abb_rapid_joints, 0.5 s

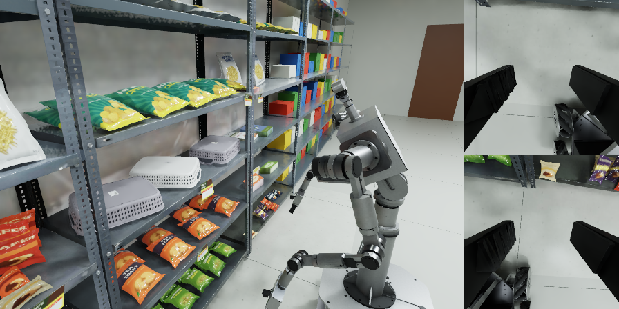R joints 117 -89 -58 -78 10 52 -10, 525 -426 -424, 32 -3 -95, 0 -100 3, 72. L joints 69 102 -101 -80 13 44 -18, 453 432 -441, 32 -1 -95, -2 -100 0, 72. Base. Head 0 29. Camera 233 1332 615, 37 -86 -34, -92 -40 0
T_ROB_R: MoveAbsJ [117.2,-88.8,-58.0,-78.1,10.4,52.0,-9.7], vmax, fine, tool0;
T_ROB_R: g_MoveTo 72.0;
T_ROB_L: MoveAbsJ [68.9,101.8,-100.6,-80.2,13.0,44.3,-17.6], vmax, fine, tool0;
T_ROB_L: g_MoveTo 72.0;
Set_base [0.0,0.0,0.0];
Set_head [0.0,29.3];

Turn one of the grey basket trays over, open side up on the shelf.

Set_base [7.7,-23.8,0.1];
